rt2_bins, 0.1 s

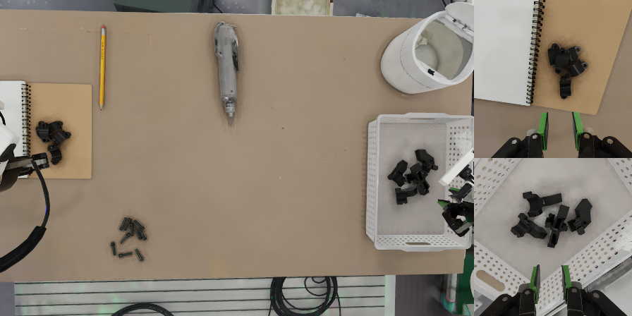R 438 -489 104, -1 0 -100, 73 -69 0, 31. L 512 357 89, 0 -1 -100, 20 -98 1, 31. Camera 557 -4 803, -5 -6 -100, 0 -100 6

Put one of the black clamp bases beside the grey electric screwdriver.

0 128 129 115 128 128 128 160 128 128 128 128 128 128 159
